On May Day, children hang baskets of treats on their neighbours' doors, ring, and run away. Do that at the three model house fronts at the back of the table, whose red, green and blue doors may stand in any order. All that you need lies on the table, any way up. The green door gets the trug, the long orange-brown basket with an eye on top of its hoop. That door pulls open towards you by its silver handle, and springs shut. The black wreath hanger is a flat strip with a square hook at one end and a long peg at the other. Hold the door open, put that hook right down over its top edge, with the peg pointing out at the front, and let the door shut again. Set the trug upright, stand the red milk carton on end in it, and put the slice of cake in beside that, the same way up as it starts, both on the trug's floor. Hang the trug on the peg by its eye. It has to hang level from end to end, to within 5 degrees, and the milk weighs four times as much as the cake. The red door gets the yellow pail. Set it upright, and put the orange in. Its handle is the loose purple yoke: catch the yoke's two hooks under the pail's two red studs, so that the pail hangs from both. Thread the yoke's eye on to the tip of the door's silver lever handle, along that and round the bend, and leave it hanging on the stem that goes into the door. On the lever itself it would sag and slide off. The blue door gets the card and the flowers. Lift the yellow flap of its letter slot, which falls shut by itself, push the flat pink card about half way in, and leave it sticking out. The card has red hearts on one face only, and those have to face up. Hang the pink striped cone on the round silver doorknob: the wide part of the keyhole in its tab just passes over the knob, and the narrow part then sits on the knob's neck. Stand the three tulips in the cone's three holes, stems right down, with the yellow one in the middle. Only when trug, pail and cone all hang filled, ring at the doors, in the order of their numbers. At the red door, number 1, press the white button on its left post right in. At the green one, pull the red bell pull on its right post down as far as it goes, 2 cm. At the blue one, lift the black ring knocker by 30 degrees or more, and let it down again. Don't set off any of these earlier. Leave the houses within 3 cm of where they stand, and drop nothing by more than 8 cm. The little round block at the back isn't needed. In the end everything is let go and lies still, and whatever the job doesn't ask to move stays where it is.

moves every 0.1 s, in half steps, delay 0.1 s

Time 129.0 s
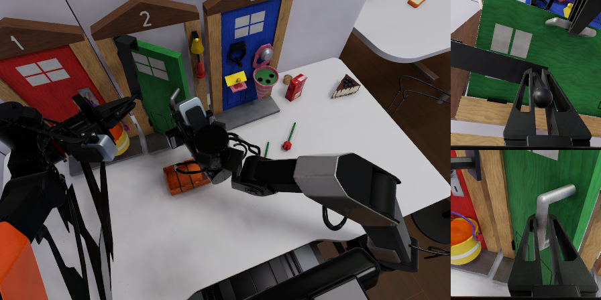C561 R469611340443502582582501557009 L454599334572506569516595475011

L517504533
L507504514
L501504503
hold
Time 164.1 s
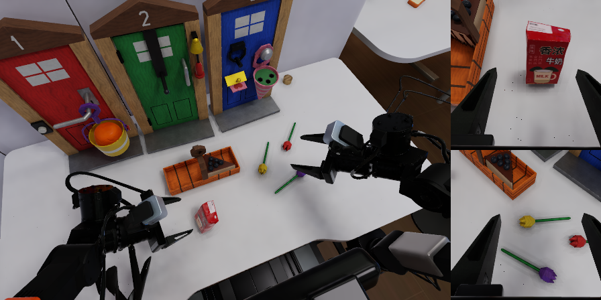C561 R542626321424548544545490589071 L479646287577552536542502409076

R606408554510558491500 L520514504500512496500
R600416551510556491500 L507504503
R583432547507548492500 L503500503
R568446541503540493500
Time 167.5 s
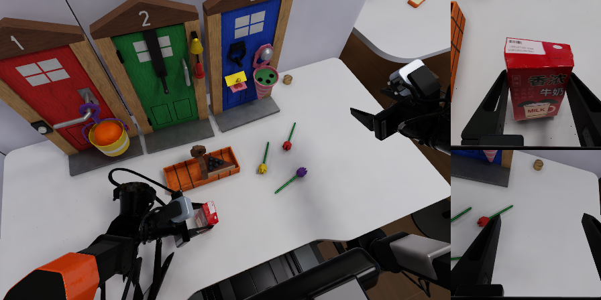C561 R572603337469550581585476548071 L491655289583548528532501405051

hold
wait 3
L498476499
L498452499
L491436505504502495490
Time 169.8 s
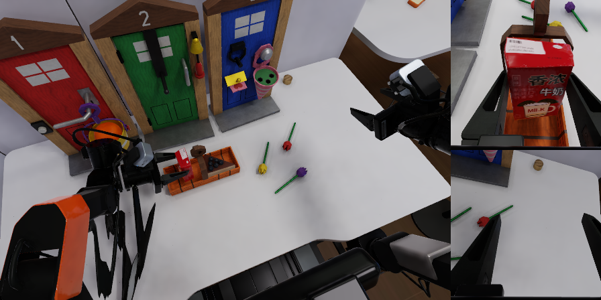C561 R572603337469550581585476548071 L475646321590522537538499408051

L502488501
L501492498
L500494500
L500494500
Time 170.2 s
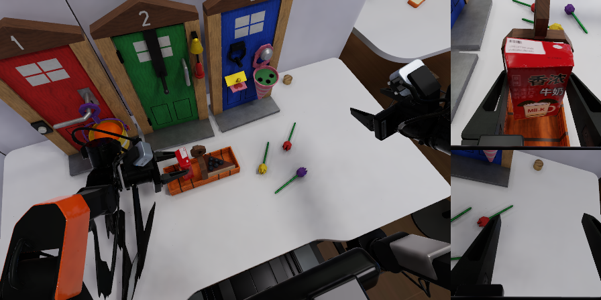C561 R572603337469550581585476548071 L475645321591521537538500407051

L500496500
hold
hold
hold
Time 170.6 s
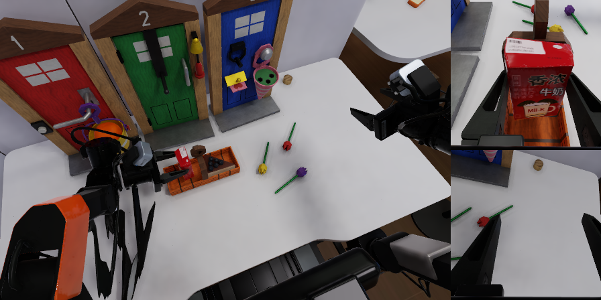C561 R572603337469550581585476548071 L475645321591521537538501407051

hold
L504520500503502499490
L511538500
L512542498
L513540499
L513530505500500500490
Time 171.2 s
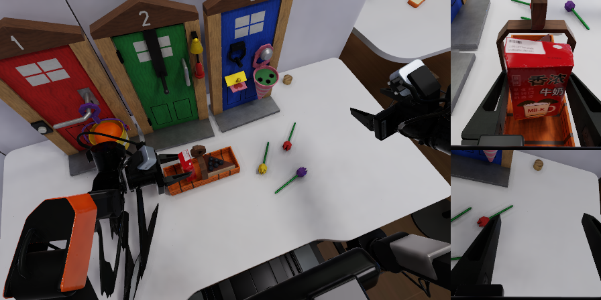C561 R572603337469550581585476548071 L476650321591520536537502407051

L515526506
L509520504
L509516504
L510512506
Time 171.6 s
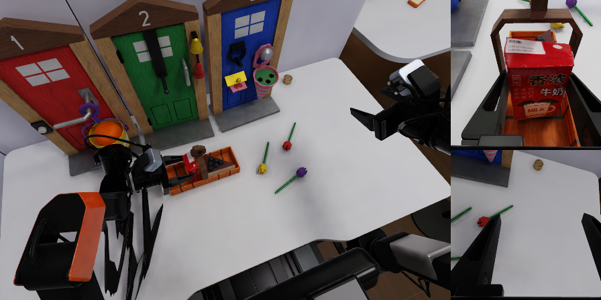C561 R572603337469550581585476548071 L478653322591519536536503407051

L515512506
L514512503
L509512504
L507512503
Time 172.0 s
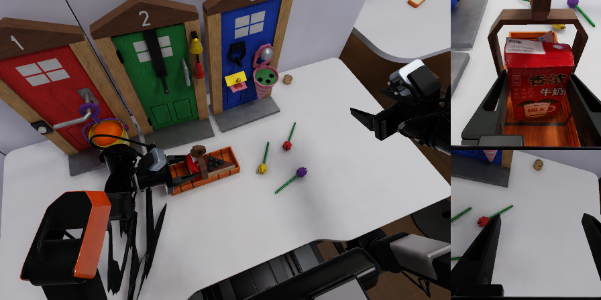C561 R572603337469550581585476548071 L481654323591519536536503407051

L504512502
L502510501
L502508501
L501506503
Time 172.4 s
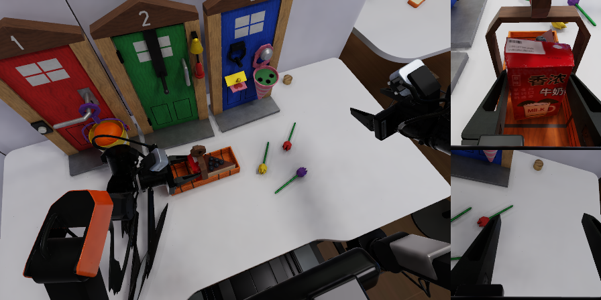C561 R572603337469550581585476548071 L481654323591519536536503407051

L499506502
L500508500
L500506500
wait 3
L500502500500500500514
L500502500500500500510
L500502500500500500508
hold
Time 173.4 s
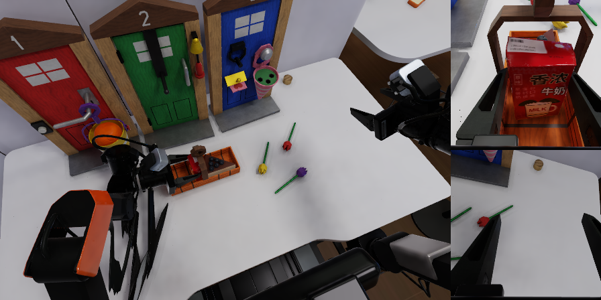C561 R572603337469550581585476548071 L481655323591519537537503407056

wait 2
L481494492
L460486486503502499500
L443482481500498500500
L438480483499494502500
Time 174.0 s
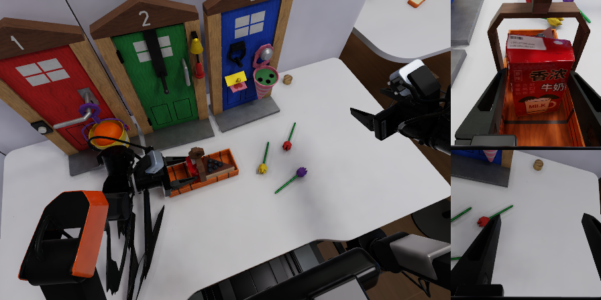C561 R572603337469550581585476548071 L478655321592519535535503406058

L464470488491486511500
L486464492481480520500
L509448493477470530500
L519438495475460535500
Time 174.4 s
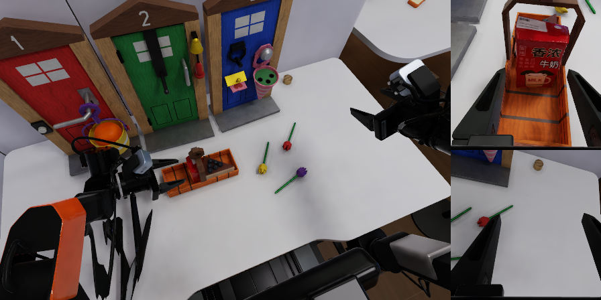C561 R572603337469550581585476548071 L471651319582537544549495413059

L529430492480454533500
L530428491486452529500
L528440490495450524500
L530446491503448519500
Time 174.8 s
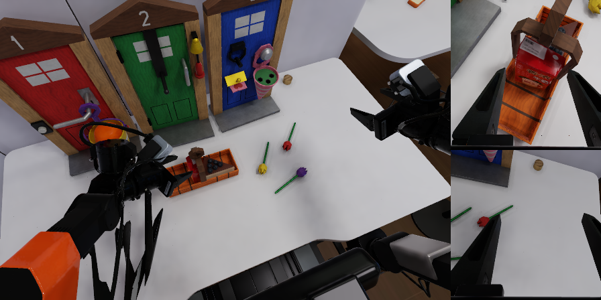C561 R572603337469550581585476548071 L475643318555559560575497434059

L531456489507448516500
L531464489507448514500
L530480491513448510500
L530490491517448507500
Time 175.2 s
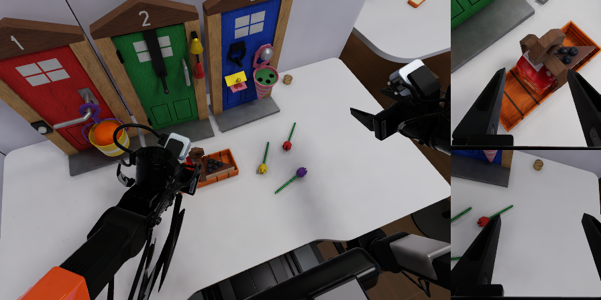C561 R572603337469550581585476548071 L478636318518561577595509471059

L530496491524448503500
L532502491530450499500
L532506489535454495500
L528506490537454494500
